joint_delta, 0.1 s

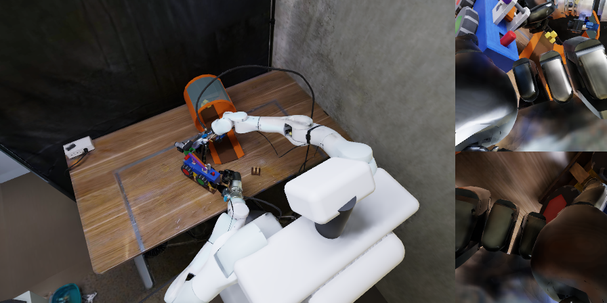R joints 8 -18 -83 -58 -3 4 31, 576 99 62, -44 43 -79, -87 -43 26, 86, tips 24 -110 247, 25 -216 246, 32 -137 143, 51 -142 133, 63 -143 118. L joints 60 48 52 -141 154 -34 -36, 423 77 113, 89 42 -18, 41 -91 -9, 62, tips -49 131 237, -49 204 237, -17 148 143, 1 156 132, 19 160 122. Camera -127 333 1249, 48 -28 -83, -50 -86 0

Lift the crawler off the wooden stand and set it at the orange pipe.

R498502501505503503501457t504491500i504511501m500500500 L496500505503503501498460t503507499i503493500l500500500
